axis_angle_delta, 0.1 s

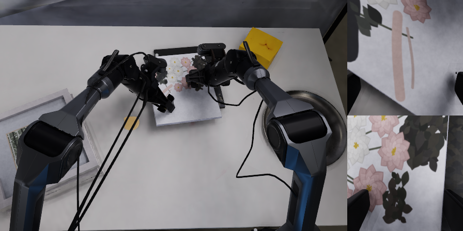R 489 -147 50, 30 28 -91, 18 -95 -24, 78. L 426 -6 54, 6 -41 -91, -68 -68 27, 100. Camera 1 3 860, 42 -6 -91, -5 -100 4

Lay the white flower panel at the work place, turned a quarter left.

right position: -2.3 1.5 2.0; rotation: 0.31 -0.05 0.95 10.0; gripper: 7.8
left position: -3.0 -3.6 2.1; rotation: 0.00 -0.14 0.99 7.1
